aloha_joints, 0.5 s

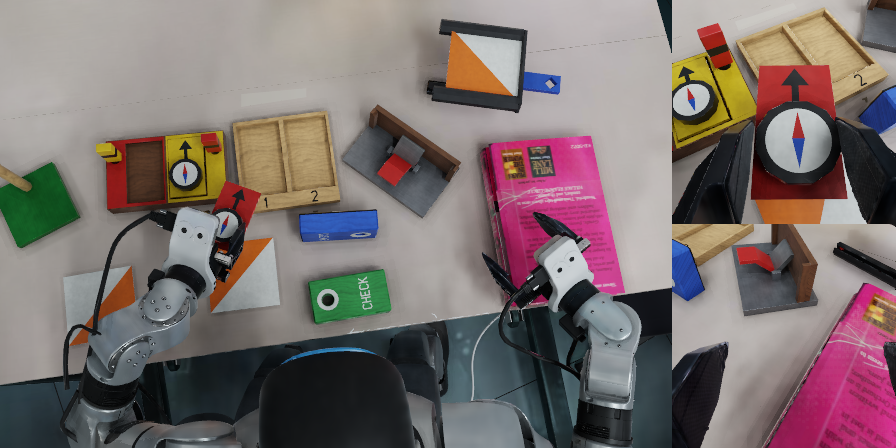R joints 24 -42 -35 -24 33 23 49, 229 -252 90, 79 46 -40, 53 -85 7, 83. L joints -17 48 12 -42 -89 72 33, 286 127 109, 75 -36 -55, -42 -91 1, 46. Camera 81 0 921, 22 -2 -97, -10 -100 0
[-0.302, 0.837, 0.201, -0.729, -1.549, 1.261, 0.580, 0.55, 0.411, -0.728, -0.615, -0.411, 0.567, 0.394, 0.853, 1.00]

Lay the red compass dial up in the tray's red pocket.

[-0.347, 0.890, 0.189, -0.443, -1.319, 1.147, 0.455, 0.38, 0.411, -0.728, -0.615, -0.411, 0.567, 0.394, 0.853, 1.00]
